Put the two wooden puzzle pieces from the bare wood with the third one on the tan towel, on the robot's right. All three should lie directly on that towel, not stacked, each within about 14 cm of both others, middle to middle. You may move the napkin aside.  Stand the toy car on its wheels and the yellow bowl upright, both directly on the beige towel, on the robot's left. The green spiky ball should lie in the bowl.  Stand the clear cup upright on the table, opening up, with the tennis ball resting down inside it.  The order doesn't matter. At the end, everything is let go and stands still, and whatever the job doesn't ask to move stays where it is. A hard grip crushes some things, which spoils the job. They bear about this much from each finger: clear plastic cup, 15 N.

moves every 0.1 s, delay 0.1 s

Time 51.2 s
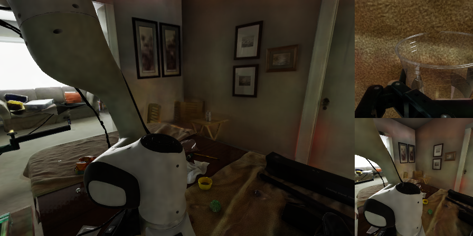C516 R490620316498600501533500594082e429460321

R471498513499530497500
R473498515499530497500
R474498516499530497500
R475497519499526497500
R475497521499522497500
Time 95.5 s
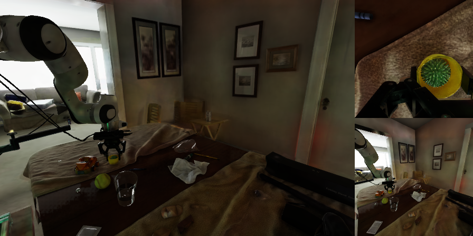C516 R413619461499600498401498484059e400481370

R503506508
R502503505
R502501502
R502499500
hold
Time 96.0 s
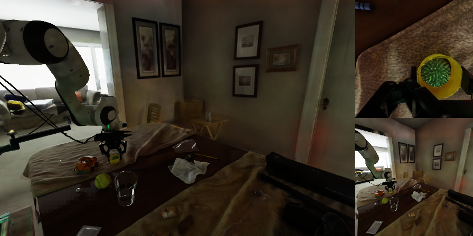C516 R413620464500600500401500485059e400483371

R501499498
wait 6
R499499498500500500530
R499499498500500500530
R499499498500500500530
R500499498500500500521
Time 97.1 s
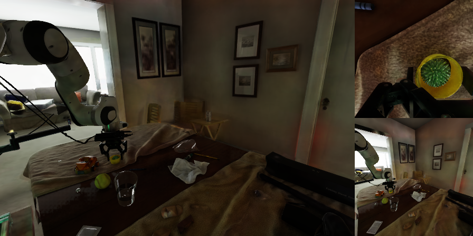C516 R413620464500600500401500485072e400483371

R500499498500500500512
hold
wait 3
R500498499
hold
hold
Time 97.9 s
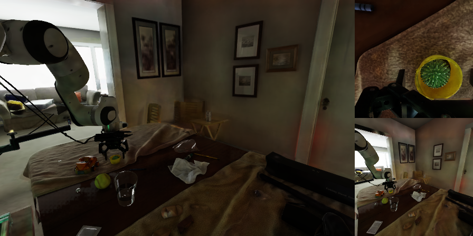C516 R413620464500600500401500485088e400483371

hold
R500483500
R500467499
R501456486499499500500
R501451471
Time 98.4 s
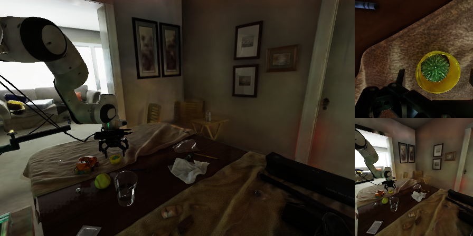C516 R414616465501600502401501485088e399480369

R501462455497497501500
R502474445497496501500
R503484442497495501500
R503490442498495501500
R503491445500495501500
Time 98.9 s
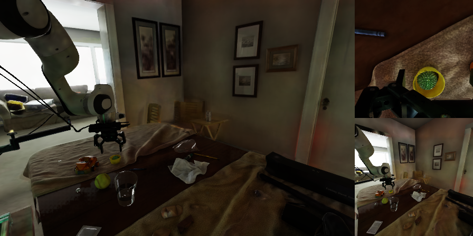C516 R415605449501600499402501482088e398467357

R502491449500495501500
R502490449501495501500
R502488451501495501500
R501488454501495501500
R500490466501496501500
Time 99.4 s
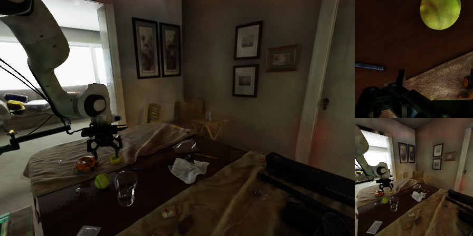C516 R416603432501600499402501478088e397459348

R500491473501497501500
R500492478501497501500
R500493481501497501500
R500494484501497501500
R500494488502497501500
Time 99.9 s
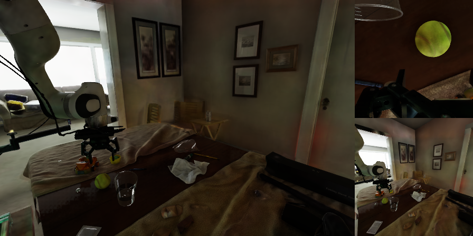C516 R416601421501600498403501476088e396455340

R500494491502497501500
R500494493
R500495495
R500495495
R501495497
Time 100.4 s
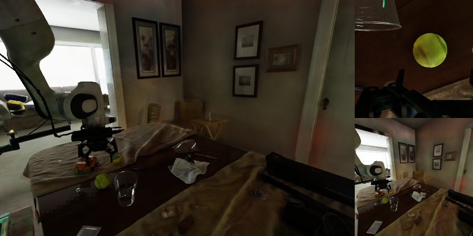C516 R416600415501600499403501474088e396453336

R500496500
R500496502
R500496505
R500497506
R500497506
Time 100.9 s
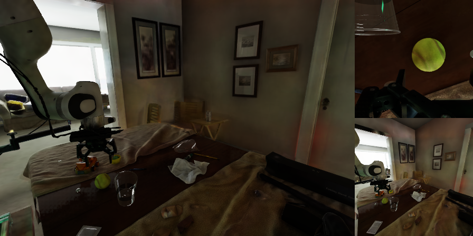C516 R416600413501600499403501474088e395452334

R500497506
R500498506
R500498505
R500499504
R500499504
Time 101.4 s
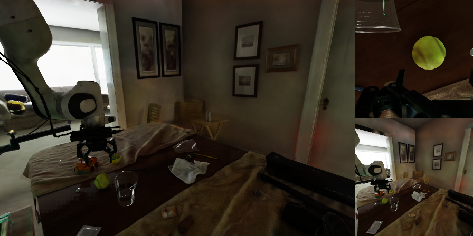C516 R416599414500600500404500473088e396452334

R500500503
hold
hold
hold
hold
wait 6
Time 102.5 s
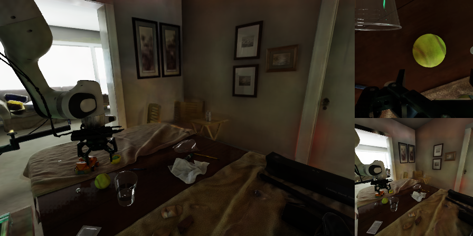C516 R416599415500600501404500473088e396452334

hold
hold
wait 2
R501514499
R501525500
R502527501
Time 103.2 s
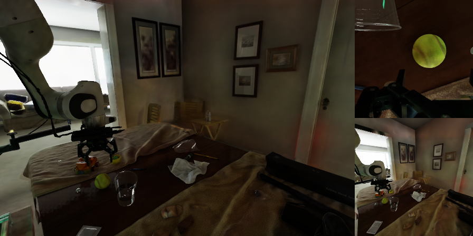C516 R416600415500600500404500473088e396453335

R503530504
R505529505
R506526506
R506523505
R506519505
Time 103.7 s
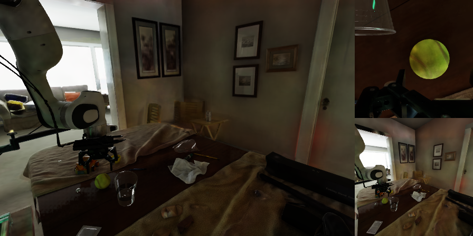C516 R416610414498600498404498473088e399456342

R506512505502499498500
R505510504502499498500
R505509503502499498500
R505509501503499498500
R505510500503499497500
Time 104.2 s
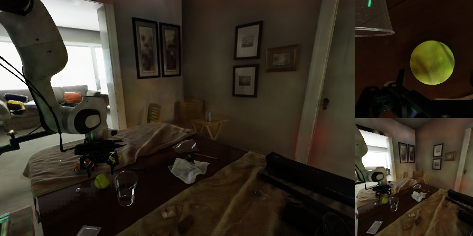C516 R416614414498600497404497474088e400459346

R504510499503499497500
R504508499502499497500
R503505499502499498500
R503502501503499498500
R503501502503499498500
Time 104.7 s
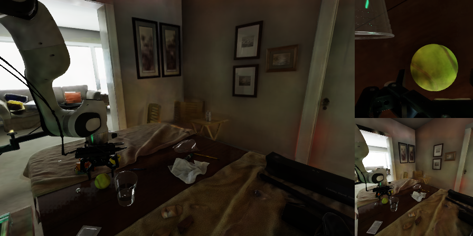C516 R416617414498600497404497473088e401460348

R503500502503499498500
R503500501503499498500
R502501500
R501501498
R500501497
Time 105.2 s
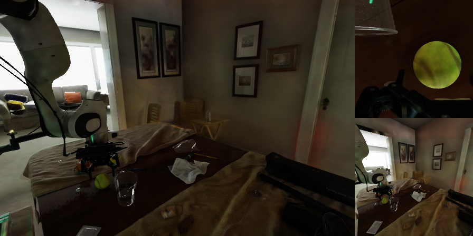C516 R417617415499600500404499472088e401460348

R500500498
hold
hold
hold
hold
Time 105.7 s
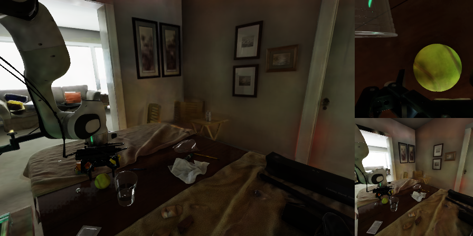C516 R417617414500600500404500472088e401460348

hold
hold
R500499500500500500460
R500499500500500500460
R500499500500500500460
R500499500500500500460
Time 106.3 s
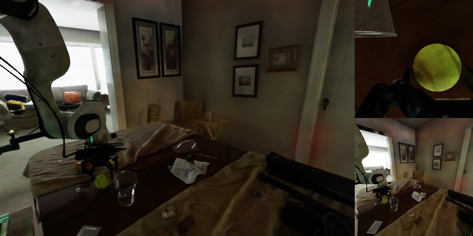C516 R417617414500600500404500472070e401460348

R500499500500500500460
R500499500500500500460
R500499500500500500460
R500499500500500500460
hold
